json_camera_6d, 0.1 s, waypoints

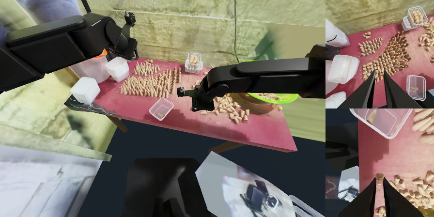R 140 -1 457, -16 48 86, 11 -86 50, 15. L -123 -227 451, 27 -2 96, 88 41 -24, 19. Base. Camera 465, 0 -51 -86
{"right": {"position": [0.140, -0.001, 0.457], "rotation": [-0.981, -0.175, -0.083, 0.110, -0.858, 0.502], "gripper": 0.015}, "left": {"position": [-0.123, -0.227, 0.451], "rotation": [0.390, -0.912, -0.125, 0.881, 0.409, -0.239], "gripper": 0.019}, "base": [0.000, 0.000, 0.000]}

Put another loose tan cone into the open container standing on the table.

{"right": {"position": [0.113, -0.004, 0.458], "rotation": [-0.971, -0.238, -0.037, 0.190, -0.850, 0.491], "gripper": 0.010}, "left": {"position": [-0.122, -0.226, 0.451], "rotation": [0.393, -0.910, -0.129, 0.879, 0.413, -0.238], "gripper": 0.020}, "base": [0.000, 0.000, -0.001]}
